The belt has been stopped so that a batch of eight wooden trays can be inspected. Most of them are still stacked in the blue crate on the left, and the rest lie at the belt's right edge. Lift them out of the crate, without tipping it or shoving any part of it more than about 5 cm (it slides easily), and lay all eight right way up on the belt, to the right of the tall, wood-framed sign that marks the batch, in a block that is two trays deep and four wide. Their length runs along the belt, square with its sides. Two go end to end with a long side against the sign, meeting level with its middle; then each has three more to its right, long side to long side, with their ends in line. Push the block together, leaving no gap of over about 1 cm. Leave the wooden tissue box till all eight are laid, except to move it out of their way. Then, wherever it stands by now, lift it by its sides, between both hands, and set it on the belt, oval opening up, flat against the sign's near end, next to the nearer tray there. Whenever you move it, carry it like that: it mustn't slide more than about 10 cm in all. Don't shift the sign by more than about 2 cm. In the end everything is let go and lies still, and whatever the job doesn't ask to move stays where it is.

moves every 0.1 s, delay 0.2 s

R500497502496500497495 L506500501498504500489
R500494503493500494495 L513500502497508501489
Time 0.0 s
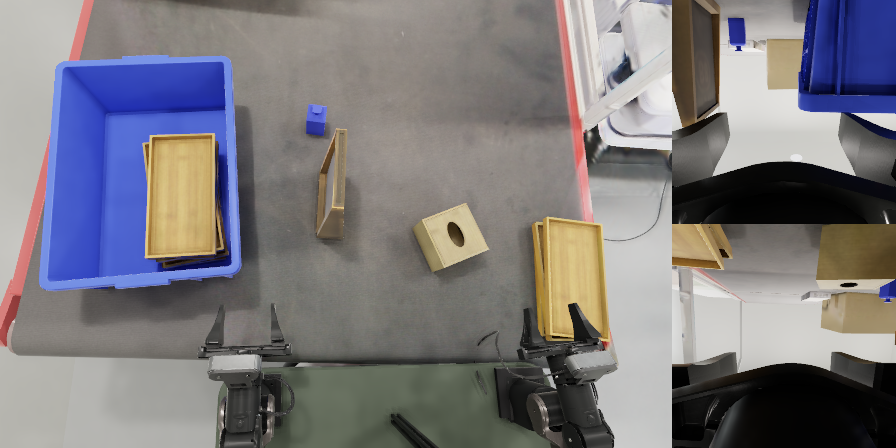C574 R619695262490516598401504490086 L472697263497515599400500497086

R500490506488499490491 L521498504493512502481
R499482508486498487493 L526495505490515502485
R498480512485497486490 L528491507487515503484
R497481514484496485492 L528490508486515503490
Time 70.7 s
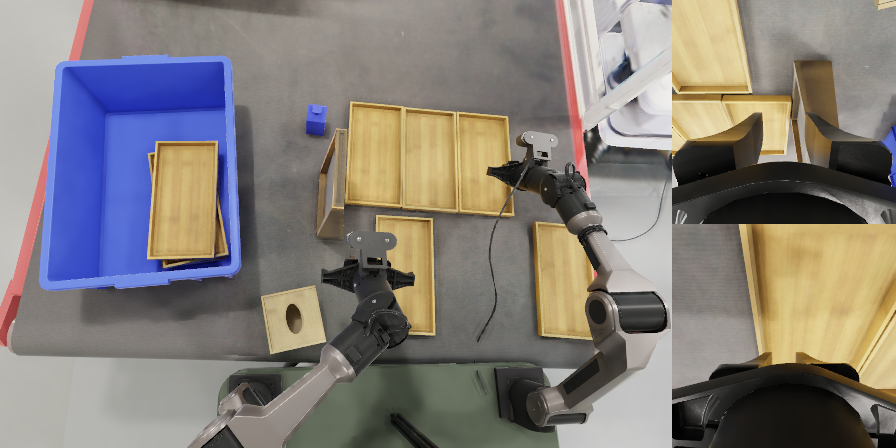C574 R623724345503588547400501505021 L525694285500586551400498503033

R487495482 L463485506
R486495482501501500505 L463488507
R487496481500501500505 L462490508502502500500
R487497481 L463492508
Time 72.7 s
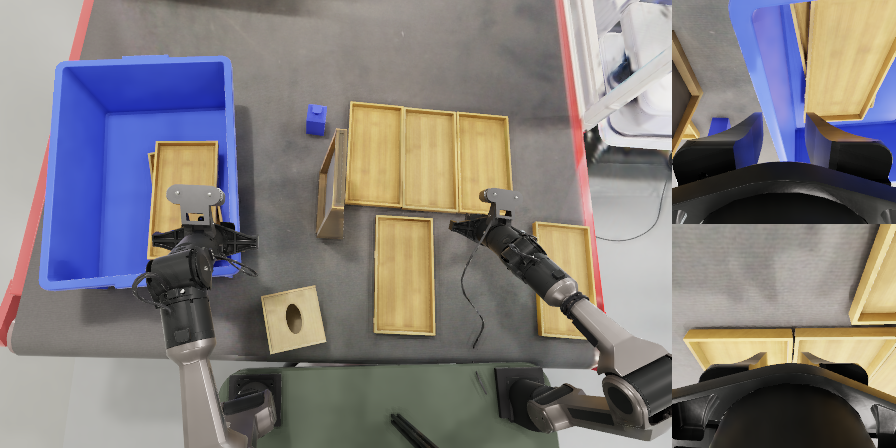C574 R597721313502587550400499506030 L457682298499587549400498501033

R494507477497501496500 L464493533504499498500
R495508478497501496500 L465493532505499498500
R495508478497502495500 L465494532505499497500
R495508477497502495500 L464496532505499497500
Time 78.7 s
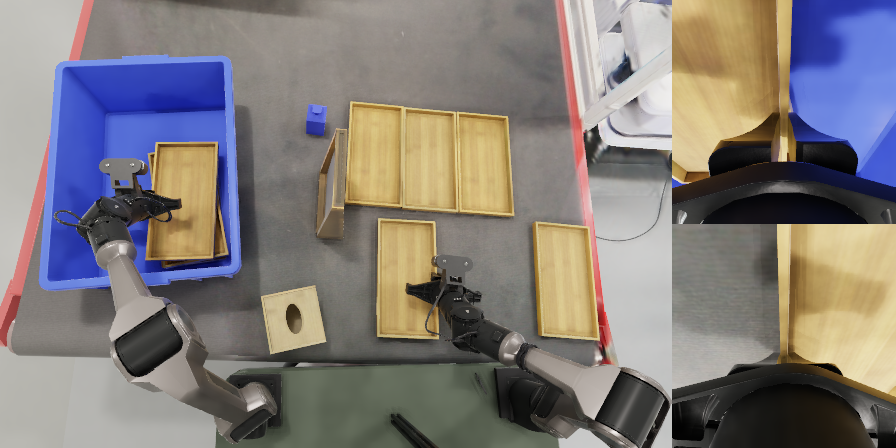C574 R577735281506589546400504505005 L414722324499589546400501496006

R506445519504500505495 L508422501504497501495
R511460522504499504495 L508433500505497501495
R514471525504499504495 L508441499506497501495
R507475521505499505495 L506455499506498501495
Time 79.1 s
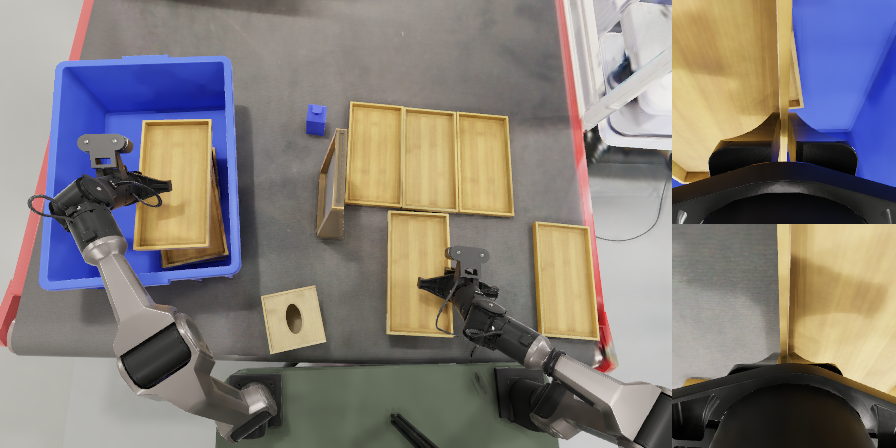C574 R581722283508589544400506506005 L416699325498588548400501493006

R507476523506498506495 L512456498507498501495
R509476526507498506495 L519454497508499501495
R511477530507497506495 L525449497509499501495
R504478525507497506495 L520459498507499501495
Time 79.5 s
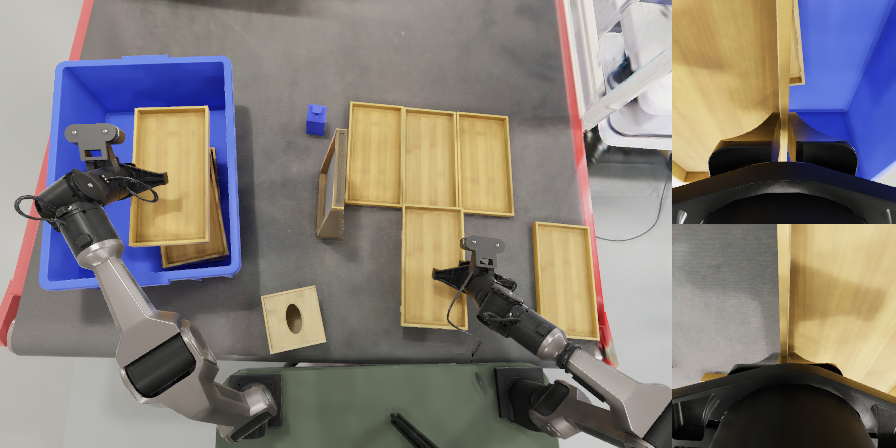C574 R589720287511590542401508508005 L418688325497586551400501492006

R505478526507497506495 L526467496505499500495
R507477529508497507495 L532473494504500500495
R510476532508497507495 L537475492503500500495
R511475534509497507495 L540480490502501501495
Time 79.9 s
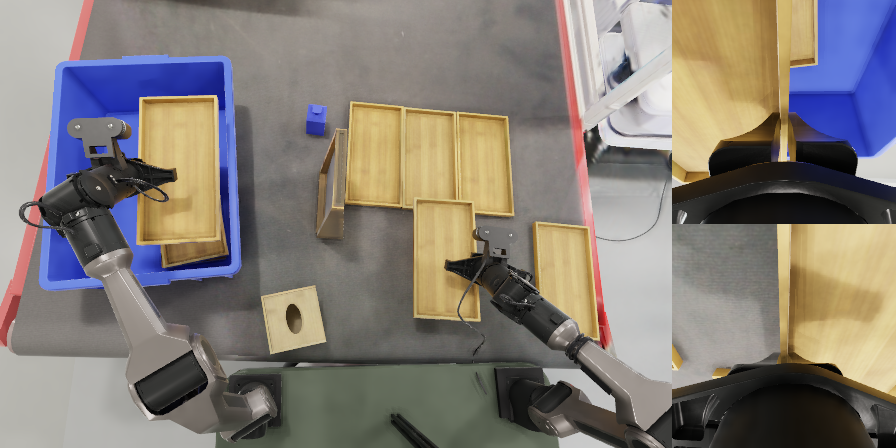C574 R596720291511591540401509508005 L425678324497583555400501493006

R511475536509497507495 L541485489
R511475537509497507495 L539488489501500501495
R512476538509497506495 L538489490501500501495
R513477539510497506495 L538489492502500501495
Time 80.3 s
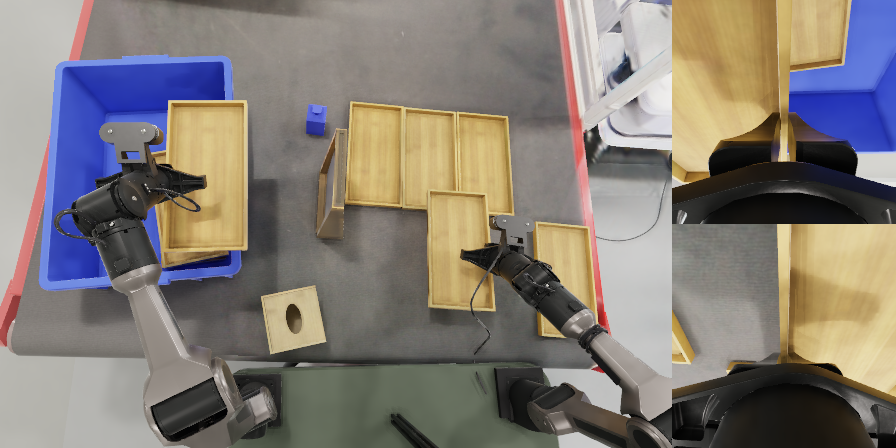C574 R604719296510592539401507508005 L439675319499584554400501496006

R513476539510498505495 L537490492502500501495
R514475540511498505495 L537490493502500501495
R515474541512498505495 L537490493502500501495
R515473541512498505495 L535491494
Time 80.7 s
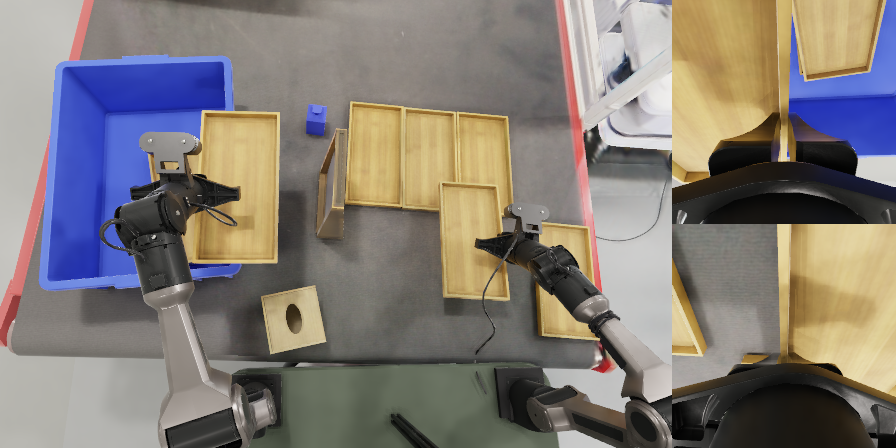C574 R612719302509592537400506507005 L454673315500585553400501499006

R516472542512498505495 L536493493502500501495
R517471543513498505495 L536494493
R517471543513499504495 L535495493501500501495
R519471543513499503495 L535495493
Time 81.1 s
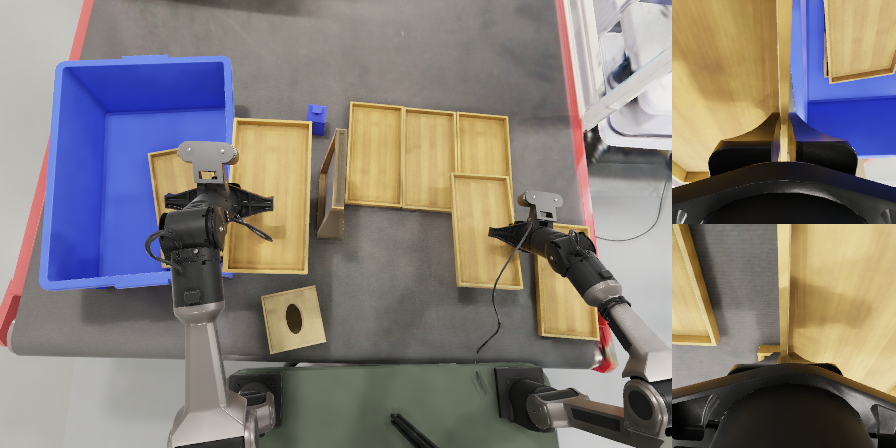C574 R620720308507593536400505506005 L467672311502585553400501502006

R520469544513500503495 L535496492502499502495
R521469542513500503495 L534497492503499502495
R522468541513500503495 L534498492503499502495
R523468541513500502495 L534498493503499502495
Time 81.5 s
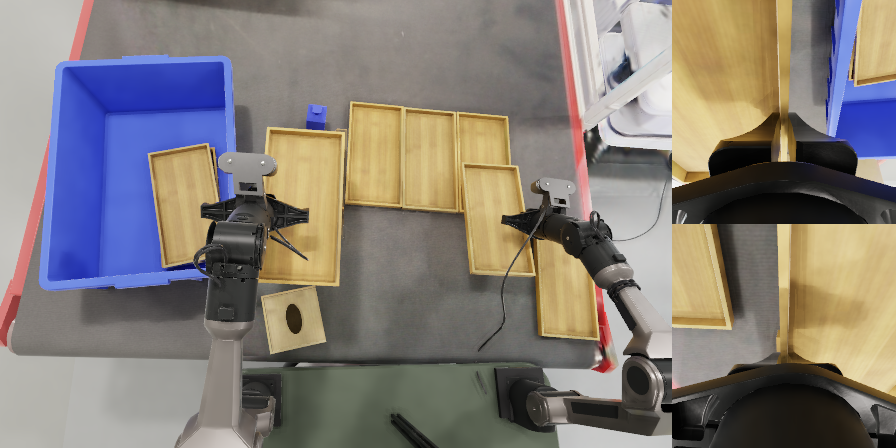C574 R628720315505593536400503505005 L482671306503585553400501504006

R523467541513500502495 L533498495504498502495
R524466541514501502495 L533499495504498502495
R525465541514501502495 L534499495505497502495
R525464540514501501495 L533499495505498502495
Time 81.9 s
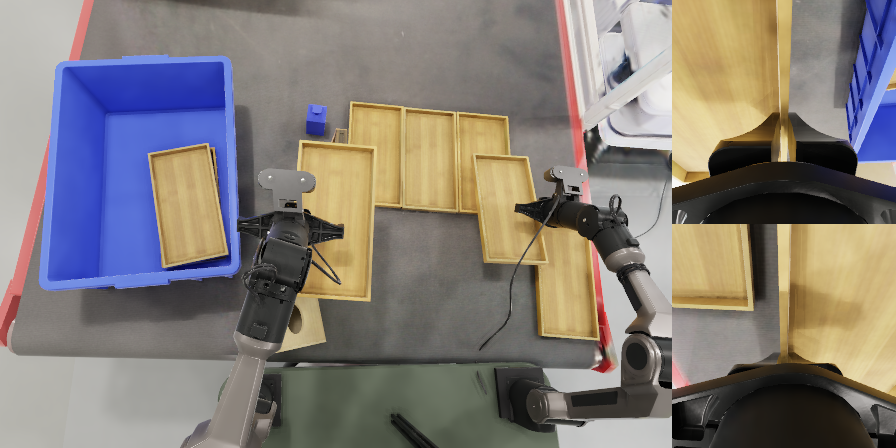C574 R636720322503593535400502504005 L495672301504585553400501506006

R526463540514501501495 L533500495506497503495
R526462540514501501495 L533500495507497503495
R526461540514502501495 L531500496508497503495
R527459540514502500495 L531502497508497503495
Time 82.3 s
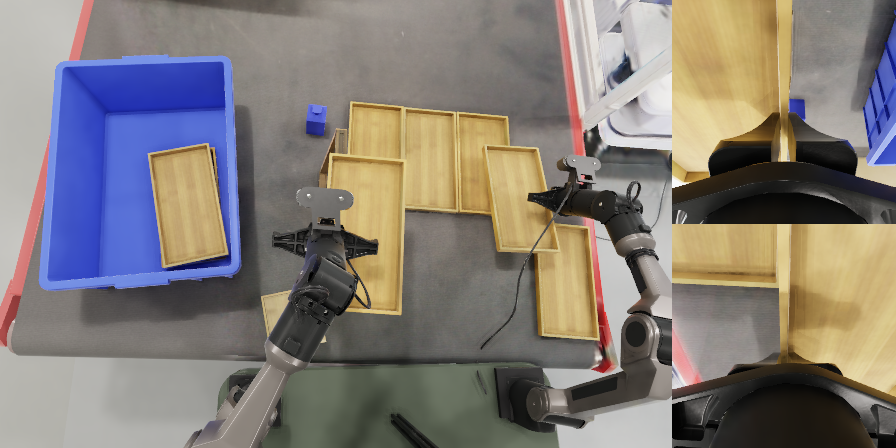C574 R644721329502594535400501504005 L509673295505584554400501506006

R527458540514502500495 L533503498508497503495
R527457539514502500495 L533504499508497503495
R527457539515502500495 L531512501505497504495
R528458539515502500495 L529519501503498505495
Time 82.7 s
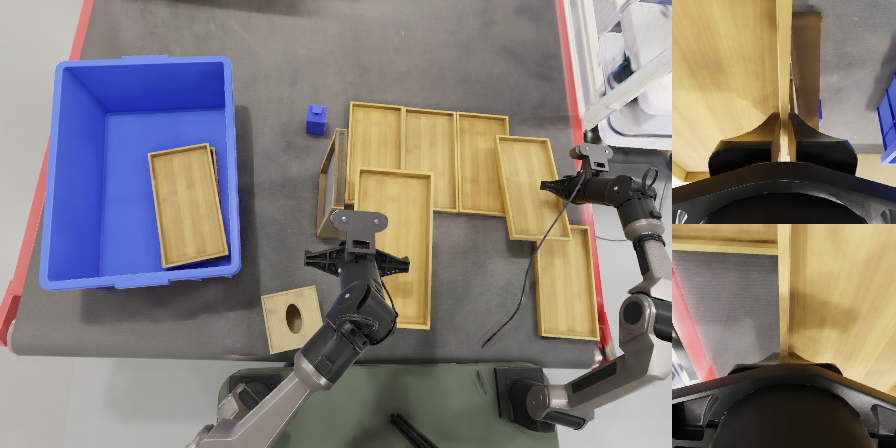C574 R653722336501594535400500504005 L521675289505582557400502506006

R527458537515501500495 L526522502502498505495
R524462535515501500495 L520527504499498505495
R522465533515501499495 L515532507497498504495
R519467532515502499495 L511534509496499504495
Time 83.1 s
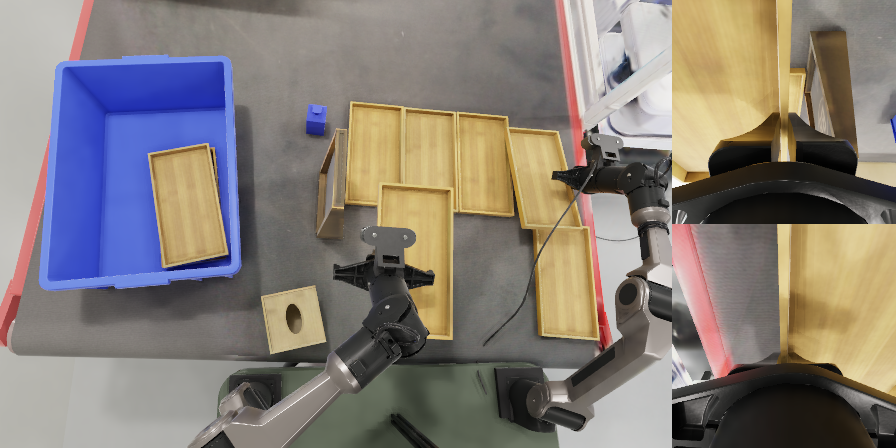C574 R662725342501594534400499504005 L532682285504583555400501505006

R516466530515502499495 L507538509498499504495
R513468526515502499495 L504540510499499504495
R511471522514501499495 L502540510500499503495
R509467519513501498495 L502540511502499503495
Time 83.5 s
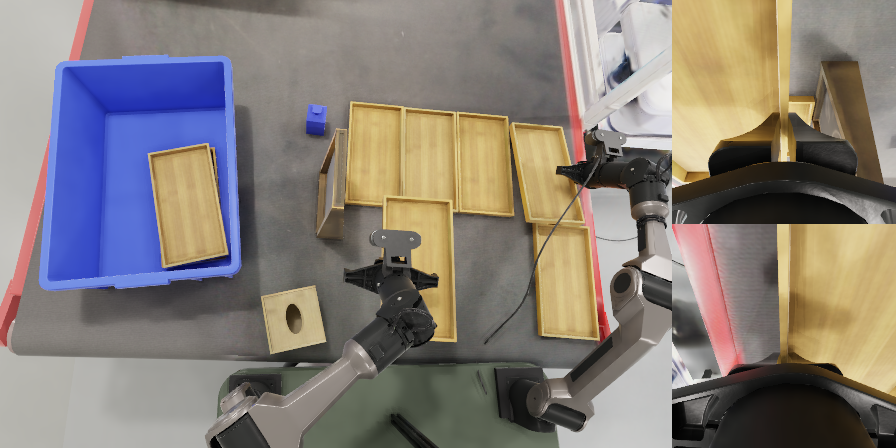C574 R667729347500593536400498504005 L536694284503588548400500505006

R507456521515502498495 L502540510503499503495
R505454519515503499495 L501539511504500503495
R505454519514503499495 L501538511505501504495
R505454519514503499495 L501534511505501504495
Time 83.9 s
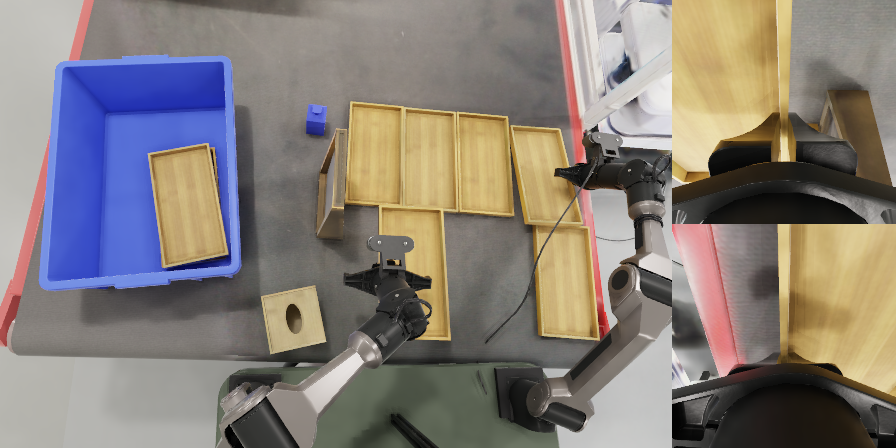C574 R668733348500594535400499503005 L538709283502590544400501503006

R505454519515503499495 L501529510505501504495
R504458516513502499495 L500524509505501503495
R503463513511502499495 L499515509505501503495
R502472509508501499495 L498512509504502504495
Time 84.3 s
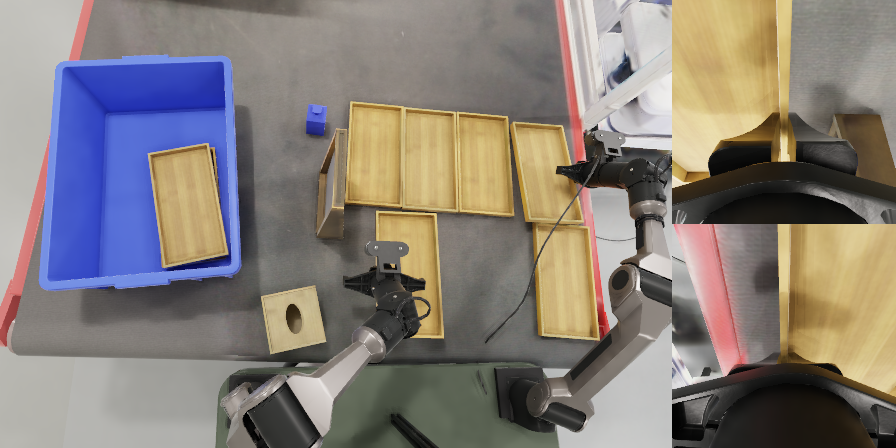C574 R669730349500592538400498504005 L539721284501589545400501502006

R501485505505501499495 L498510508504502504495
R501495503 L497510508504502504495
L497510507504501504495
R500503499 L497509507504502504495
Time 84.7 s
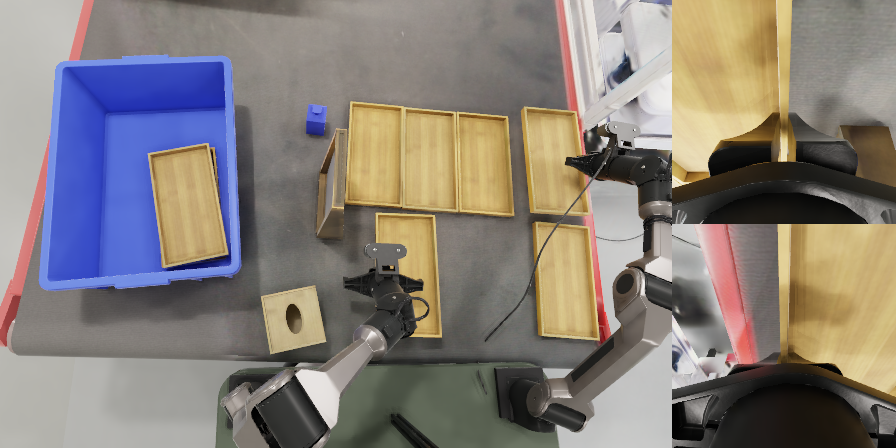C574 R670722352502589546400499505005 L539725284502589546400501502006

R500502499 L497508507504502505495
R500502499 L497508507504502505495
R499502500 L497506507503502505495
L496504507503502504495
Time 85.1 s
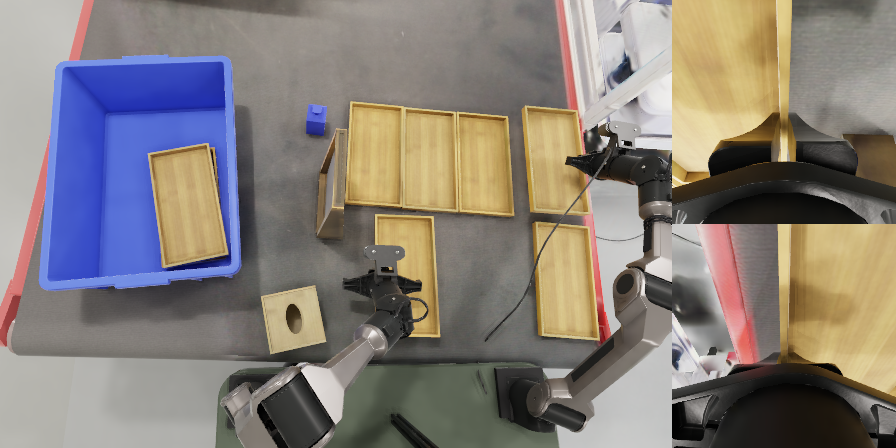C574 R670722352502589546400499505005 L539729284502589546400501502006

L496501507503502504495
L495500507503501505495
L495499507504501505495
L495499507504501505495
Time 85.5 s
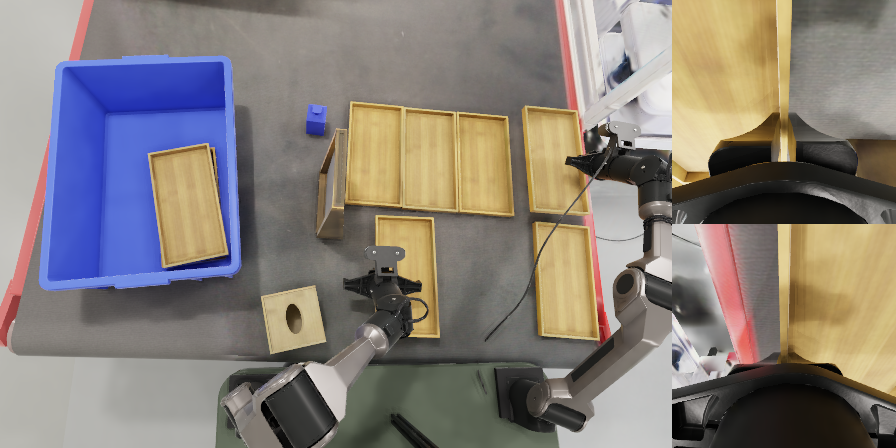C574 R670722352502589546400499506005 L540730284503589546400502503006

L495498506503501504495
L497499504502501503495
L497499502
L498499501
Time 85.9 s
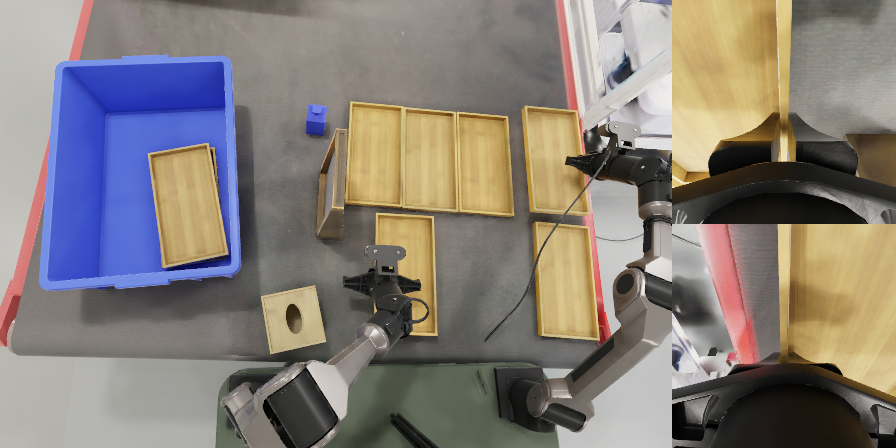C574 R670722352502589546400499506005 L540730286502588548400500504006

hold
hold
hold
hold
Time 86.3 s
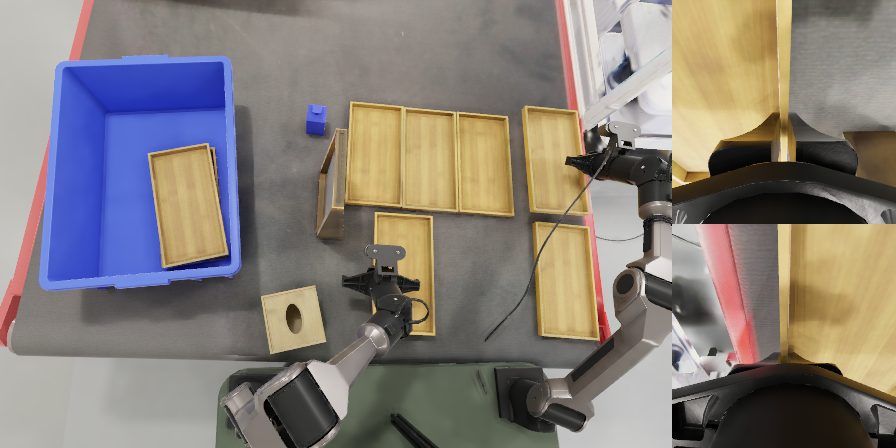C574 R670722352502589546400499506005 L539730286500587549400498504006

R498507501 L502502500
R496514502 L503505499
R495523502 L504508499
R493531503 L504509499
R493534503 L504509500
